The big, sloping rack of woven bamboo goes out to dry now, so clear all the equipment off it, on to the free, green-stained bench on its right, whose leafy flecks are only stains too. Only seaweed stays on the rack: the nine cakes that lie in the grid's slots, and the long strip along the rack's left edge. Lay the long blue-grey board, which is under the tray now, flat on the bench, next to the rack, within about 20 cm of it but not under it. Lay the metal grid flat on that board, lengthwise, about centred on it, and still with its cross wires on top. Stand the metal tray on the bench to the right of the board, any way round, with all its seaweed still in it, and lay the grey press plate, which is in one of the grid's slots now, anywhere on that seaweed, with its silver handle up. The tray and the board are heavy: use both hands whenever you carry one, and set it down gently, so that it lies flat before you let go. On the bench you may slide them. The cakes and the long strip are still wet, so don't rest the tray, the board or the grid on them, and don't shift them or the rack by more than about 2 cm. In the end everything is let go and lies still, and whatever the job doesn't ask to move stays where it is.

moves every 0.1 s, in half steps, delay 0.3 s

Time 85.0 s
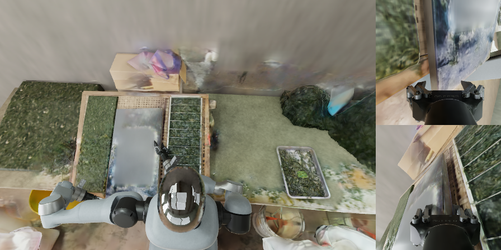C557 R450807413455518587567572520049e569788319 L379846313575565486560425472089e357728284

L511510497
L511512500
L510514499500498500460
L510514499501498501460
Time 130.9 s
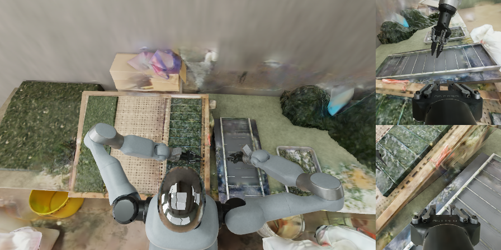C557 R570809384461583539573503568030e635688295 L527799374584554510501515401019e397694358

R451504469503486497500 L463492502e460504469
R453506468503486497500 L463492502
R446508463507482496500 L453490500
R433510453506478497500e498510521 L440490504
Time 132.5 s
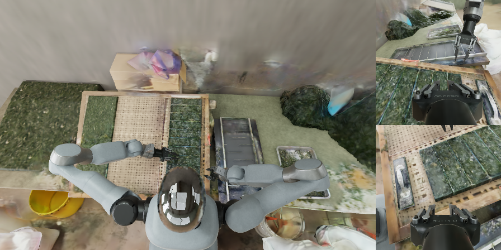C557 R530814358453582533537484592035e630692315 L489793376584554509501515401019e369693329

R457512461501486499500 L459494509
R454510461501484499500 L459492509
R448512461504484496500 L450492506e476524451
R439512451504480496500e462544561 L443492510e476530446
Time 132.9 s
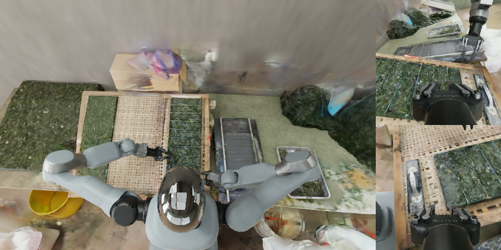C557 R520816351451581531526480594035e625695325 L479792377584554509501515401019e364695320

R454508458503484497500e472536543 L460492510
R462506469504488499500 L467492509
R465506472504490499500 L469494505
R468508472501490499500 L470496506
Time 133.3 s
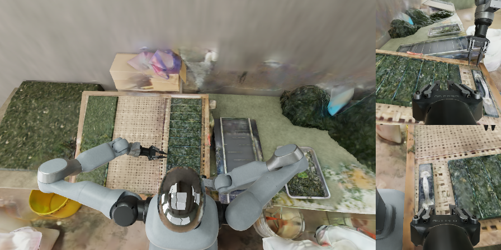C557 R511818344450582528515476596035e619701335 L470791377584554509501515401019e360699312

R474506475501492499500 L476496507
R479504484501492499500e465504533 L480496505
R482504484500494500500e465498530 L484498504
R487504490501496499500 L487498504
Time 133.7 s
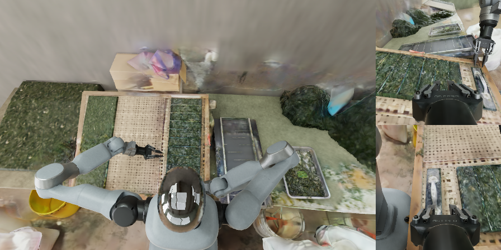C557 R505819340449581527509473596035e613705342 L464790378584554509501515401019e358702307

R493504490501496499500 L489498503
R490504490 L491498503
R492502491501496499500e473496521 L491498503
R490502490e470492523 L490498501
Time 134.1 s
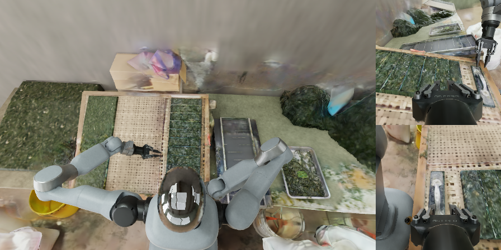C557 R501820337448581526506473596035e608706347 L461790378584554509501515401019e358703305

R492502491 L491498503
R494502494 L496498501
R499502496
hold
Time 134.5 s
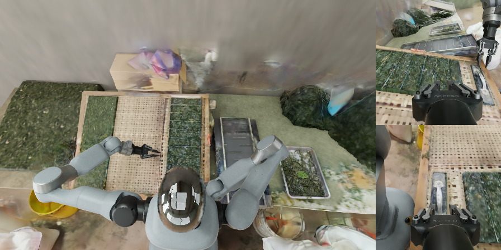C557 R500820336448582526504472596035e604706350 L460789378584554509501515401019e357704304

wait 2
R486522500
R474538502
R477536505500502500500
R483530508
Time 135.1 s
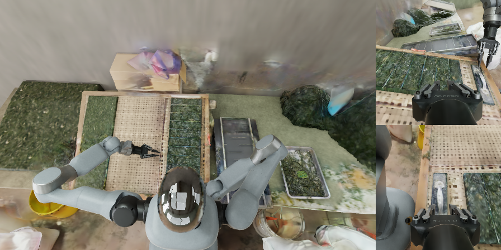C557 R499821336448582526504472596035e603707351 L459789379584554509501515401019e357704304

R484528507
R486524508e470518518
R487520507e471510516
R491516505
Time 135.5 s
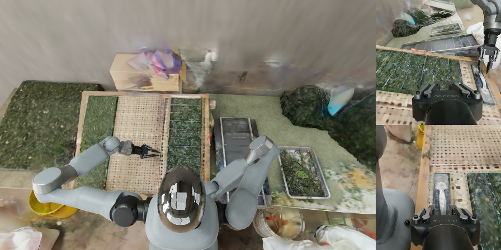C557 R495827336448582526505472596035e598714354 L459789379584554509501515401019e357704304

R496514504
R496512504
R496512504
R493510504
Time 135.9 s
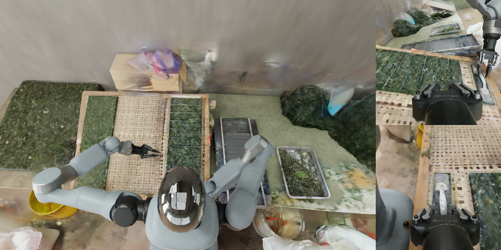C557 R492831337448581526504472596035e594717356 L459789379584554509501515401019e357704304

R493510504
R494506503501502501465e486502508
R499502501501502501465e489498505
R501502499500500500474
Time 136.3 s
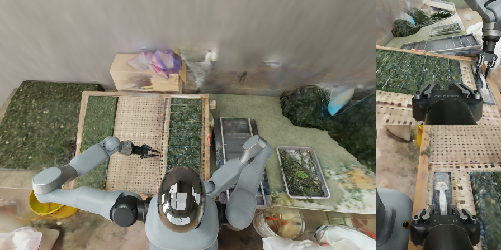C557 R492833338449582526505472596035e593718357 L459789379584554509501515401019e357704304

R506500497499500499482
R504498499499500499482
R503498500500500500482
hold
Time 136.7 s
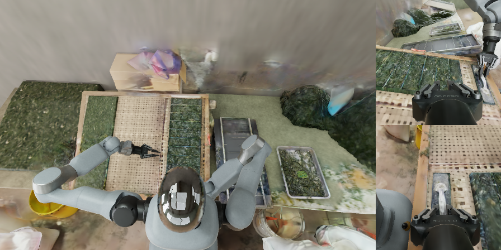C557 R491833338448581527505471596018e591718358 L459789379584554509501515401019e357704304

hold
hold
hold
R500490500
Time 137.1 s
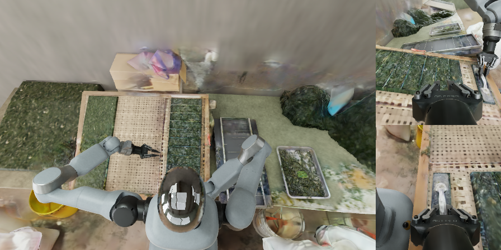C557 R492833338448581527505472596018e591718358 L459789379584554509501515401019e357704304

R499484496
R499468493
R497454494
R496436498
R496428501
R496452501
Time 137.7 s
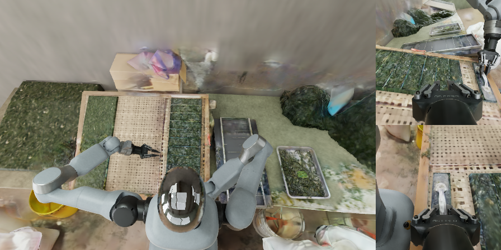C557 R492829337449581527505472596018e592716357 L459789379584554509501515401019e357704304

R497482500e497480500
Re493492504
hold
hold
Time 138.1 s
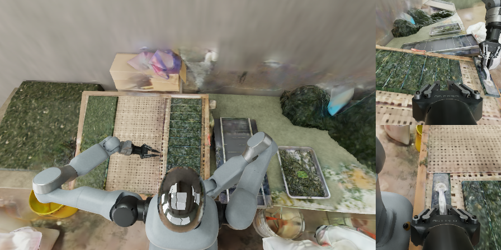C557 R491819337448581527506471596018e595708356 L459789379584554509501515401019e357704304

hold
R524492516499508501490
R547484532497516503490
R543488531499514501490
R542486532499514501490
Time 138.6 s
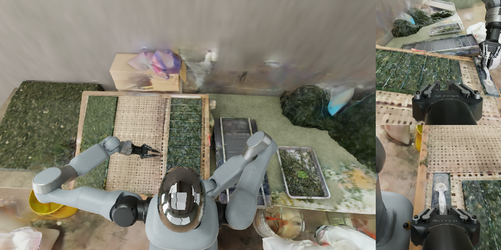C557 R492818338448581527506472596018e595707356 L459789379584554509501515401019e357704304

R550484535499516501490
R561480547500520503490
R542486529499512501490
R542486529499514501490
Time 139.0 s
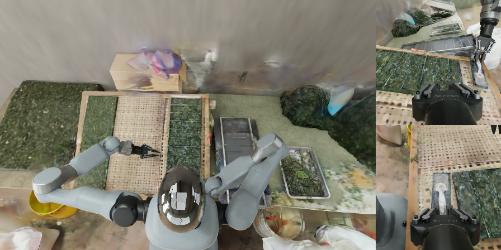C557 R501816344450581531516473595018e604701349 L459789379584554509501515401019e357704304

R550484535499518501490e555482436
R561482544499520501490e565484421
R542486532500514503490
R545486535500514503490
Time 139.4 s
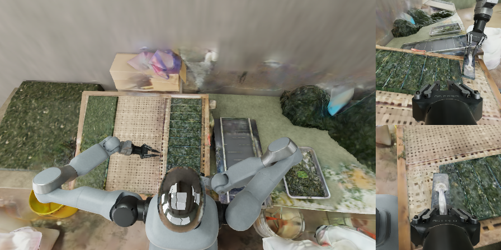C557 R510813350453581536527475593018e614695339 L459789379584554509501515401019e357704304

R553484538499518501490
R563480551500522503490
R543486533500514503490
R546488534500514503490
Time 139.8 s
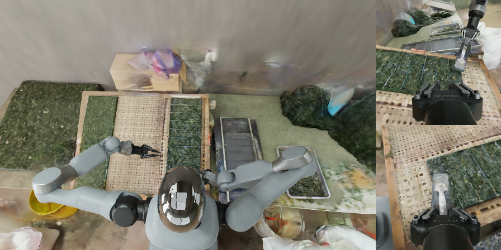C557 R520810357456580539537477590018e623692327 L459789379584554509501515401019e357704304

R553484538499516501490
R564480549500520500490e533510421
R545486535501514501490e524512444
R543486533501516504490
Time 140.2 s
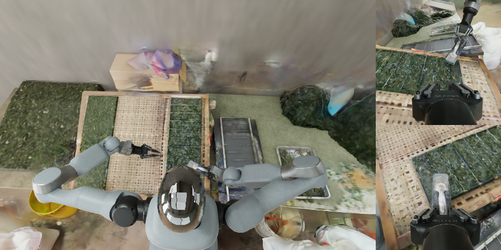C557 R530807363459580543547478585018e629690315 L459789379584554509501515401019e357704304

R553484535498518504490
R566482545499520501490
R546486534500514500490
R547488529500514503490
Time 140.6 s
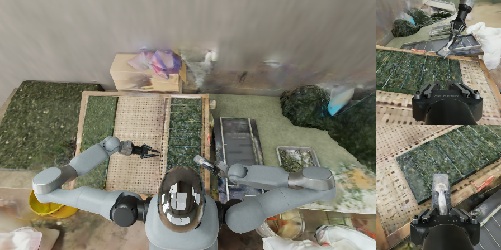C557 R540804370463580547557479580018e634692303 L459789379584554509501515401019e357704304

R559490527498518504490
R574488537500522503490
R549490528500514503490
R550492524500514503490e504512466
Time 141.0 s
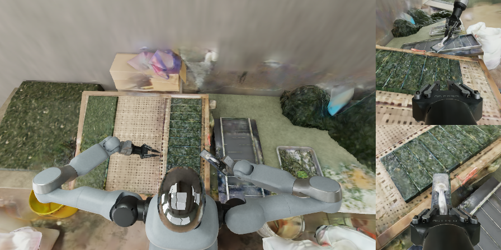C557 R550802376467580550565481573018e637694293 L459789379584554509501515401019e357704304

R563494520499516501490e505526451
R576494524499520501490
R550492521500514503490
R552494517500514503490e493444501
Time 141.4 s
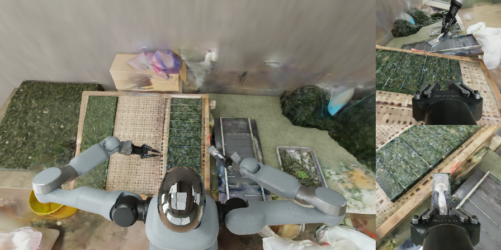C557 R561800380471580553573483566018e639698283 L459789379584554509501515401019e357704304

R565496510498516504490e484394521
R587502510497518500490
R562502507499512499490
R559506504494510497490e446372579
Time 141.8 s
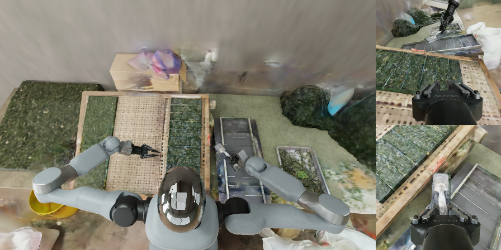C557 R572799383475580555581486557018e638697278 L459789379584554509501515401019e357704304

R537510498494506497490
R528510498496502493490
R500504497
hold
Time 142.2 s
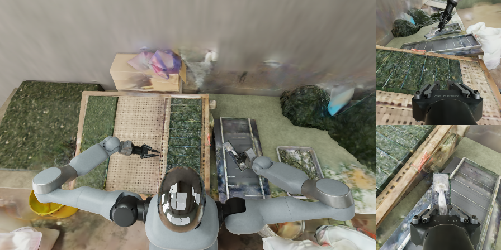C557 R584799385479580556586488550018e632676286 L459789379584554509501515401019e357704304

hold
hold
hold
R527502516498494504490
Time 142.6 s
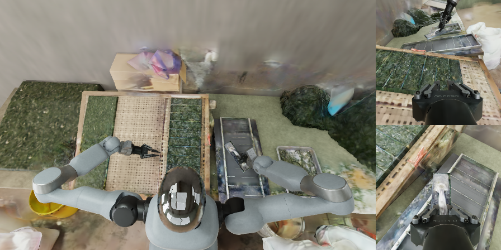C557 R585800385481581555586487549018e630672289 L459789379584554509501515401019e357704304

R550504532497490511490
R556502535500496506490
R556504535500496506490
R552504536497490511490
R575506547497492511490e523554503
R556504535500496506490e524554491
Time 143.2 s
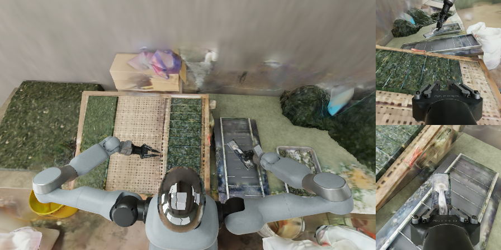C557 R592801389473581552584493555018e631674290 L459789379584554509501515401019e357704304

R553504535500496508490
R550504535497490511490
R575506547498492510490e505540543
R556506532497496506490e504532530
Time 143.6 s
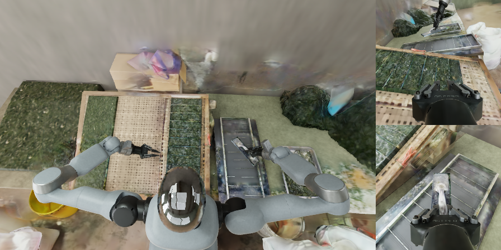C557 R602802396464580548580500560018e634682291 L459789379584554509501515401019e357704304

R560506528498498504490
R563508523497496508490
R581510527497500506490
R560508520497500503490
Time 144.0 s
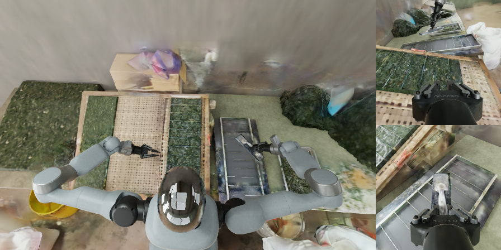C557 R612802402456578544576507564018e634688298 L459789379584554509501515401019e357704304

R558510508497504500490
R566512500497508500490e506526500
R579514496499512499490e509530495
R558508497500510500490
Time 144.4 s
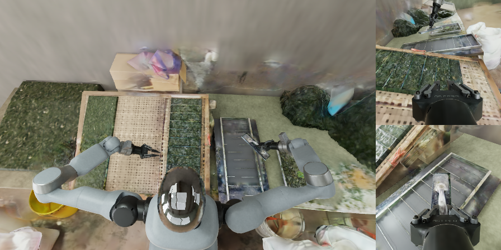C557 R623804406452577542575512565018e633692306 L459789379584554509501515401019e357704304

R554510487499512499490
R560510479499516496490
R573514472499522493490
R550510477499516496490
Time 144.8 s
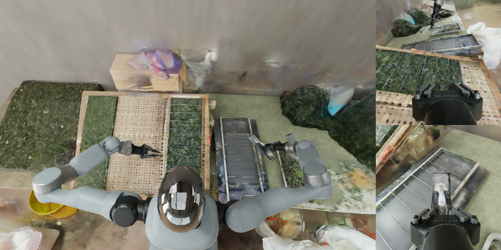C557 R635806405455578544579512560018e634696306 L459789379584554509501515401019e357704304

R544510477499514496490
R556512474497518494490
R570514469497522494490e515524449
R547510477499514496490e511522459
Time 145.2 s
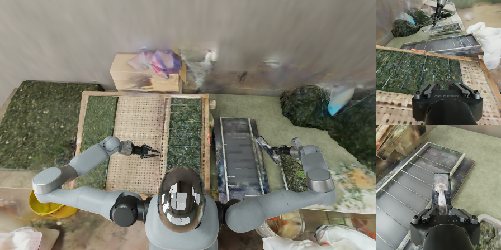C557 R647809401463580548586509550018e636697300 L459789379584554509501515401019e357704304

R546506481502514496490
R554510473500518494490
R566516465499522496490
R543514473499514499490
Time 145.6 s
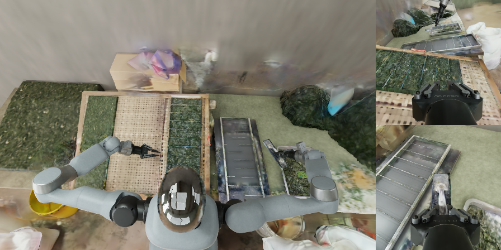C557 R658811396473582550592506539018e638700293 L459789379584554509501515401019e357704304

R540512470499514496490e505522459
R548514460499518496490e507532441
R552518450501520499490
R533510468501514499490
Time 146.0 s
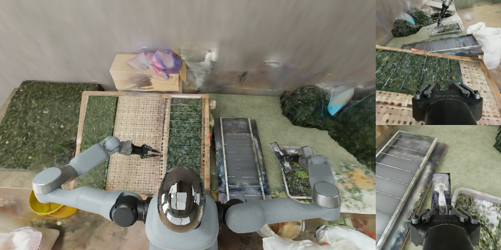C557 R668814390481583552596503529018e639703287 L459789379584554509501515401019e357704304

R525512465501512499490
R522516454503512500490
R530522438501516501490
R519512462503512503490
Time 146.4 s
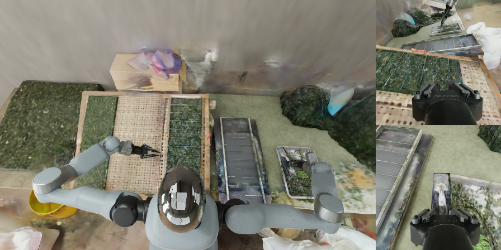C557 R677818381490584553598501518018e639710276 L459789379584554509501515401019e357704304

R513506468504510502490
R515512455503510500490
R511518454500510503490e488518462
R509516461500508503490e492504474
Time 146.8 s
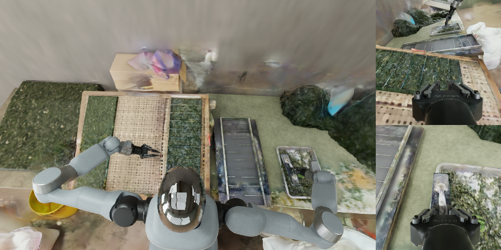C557 R682821371495584554600500509018e638720264 L459789379584554509501515401019e357704304

R511510471500506500490
R508512473500506500490
R503518480
R503518489
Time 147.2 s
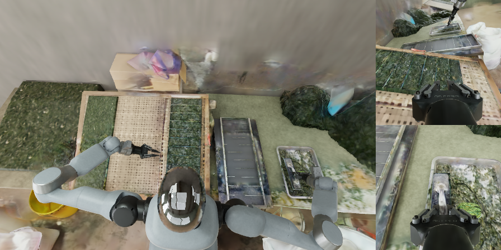C557 R685824363498584554600501503018e636724257 L459789379584554509501515401019e357704304

R503514492500502500490
R503512497
R499512501
R499512499
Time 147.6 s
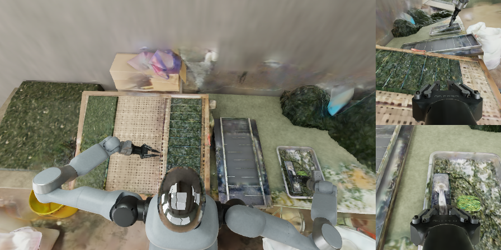C557 R686827359499584554600501501018e635725255 L459789379584554509501515401019e357704304

R501508501e504488510
R500508503e505488511
R500508497
R500512494
